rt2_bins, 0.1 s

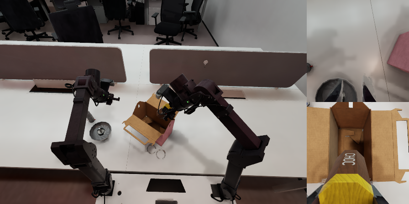R 283 7 305, 34 38 -86, 80 -59 6, 52. L 371 321 243, 41 -11 -91, -21 -98 2, 24. Camera -100 75 817, 64 0 -77, 2 -100 2

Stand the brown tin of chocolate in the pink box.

0 129 130 111 120 137 128 138 117 130 121 116 125 159 186
